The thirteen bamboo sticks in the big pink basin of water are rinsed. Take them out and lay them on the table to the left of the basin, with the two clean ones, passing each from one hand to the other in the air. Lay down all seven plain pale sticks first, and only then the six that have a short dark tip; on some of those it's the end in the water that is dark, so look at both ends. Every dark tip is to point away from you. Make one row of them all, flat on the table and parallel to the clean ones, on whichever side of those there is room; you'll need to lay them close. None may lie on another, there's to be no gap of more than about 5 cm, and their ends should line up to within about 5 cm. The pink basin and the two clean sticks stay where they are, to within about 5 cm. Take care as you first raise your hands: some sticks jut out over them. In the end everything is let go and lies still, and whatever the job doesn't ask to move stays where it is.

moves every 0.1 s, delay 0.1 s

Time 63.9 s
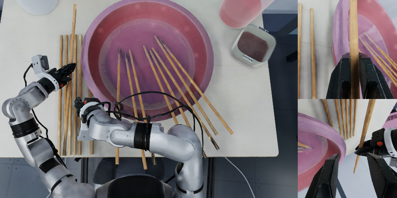C578 R461658281461576552409458493036e523619247 L443673314545548575576436495009e429658240

R559528507494484470500 L449560500493492536492
R562525510495485471500e523511508 L449560498494493537492
R565521507493486471500e520511507 L453552494495495535492
R566518504492487471500 L458544493497497532492
R567513500489488470500 L468532494498498524492
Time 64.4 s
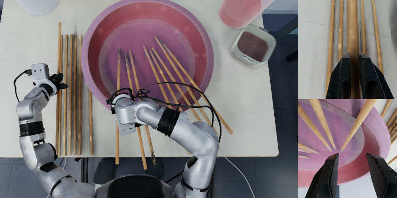C578 R485667284485591539403494478036e534621250 L425695313512568572597476507009e428661238

R572513499487490469500 L474524495499499519492
R566511496486492471488 L484512497500499511492
R561508495487494474488 L490507497499499506492
R545506494489496480492 L495503498
R532505495491497485500 L496502498
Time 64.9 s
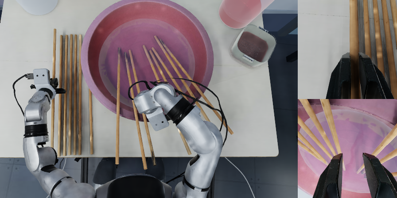C578 R513670285521594526412530463026e537622251 L416704311495570571600499508009e428664236

R517503496495499492500e493496498 L497501499
R507503497497499496500e494495498 L497501499
R503502499 L497501499
R502503499 L496500499
L496500499
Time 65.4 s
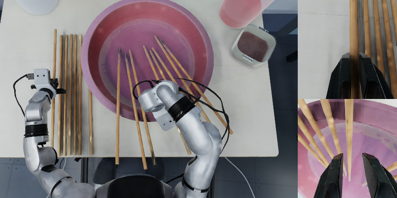C578 R521671284532592520417538459024e536622250 L416705311495570571600499508009e428665236

L496500499
L496500499
L497500499
L496500498
L497500499
L497500499
